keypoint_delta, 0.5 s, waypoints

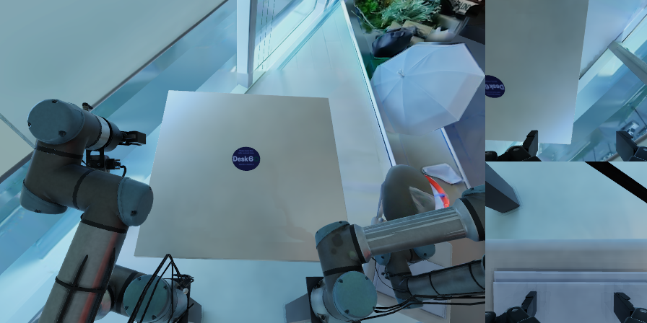R 661 1341 260, 0 100 0, 38 0 92, 87. L -310 663 445, -2 89 46, -100 0 -4, 87. Camera 1087, 2 86 50, 100 -2 0

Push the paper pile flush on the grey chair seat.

R463533517497499496500499504 L500500500495500500504500500
